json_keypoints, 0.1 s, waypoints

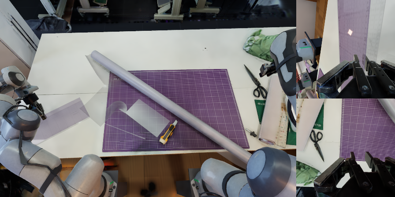R 449 -532 404, 17 1 -99, -9 100 0, 31. L 401 687 43, -63 -38 -68, 58 34 -74, 16. Camera 8 32 1056, 45 -1 -89, -3 -100 0
{"right": {"points": [429.1, -533.3, 522.0, 451.5, -557.4, 403.8, 447.0, -506.6, 403.6]}, "left": {"points": [476.6, 732.6, 124.0, 411.1, 693.6, 29.5, 389.9, 681.2, 56.3]}}

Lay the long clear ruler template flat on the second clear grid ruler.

{"right": {"points": [429.2, -533.8, 522.0, 451.2, -557.7, 403.6, 447.1, -506.3, 403.7]}, "left": {"points": [480.1, 732.0, 116.4, 419.5, 696.5, 16.3, 391.7, 680.4, 49.6]}}
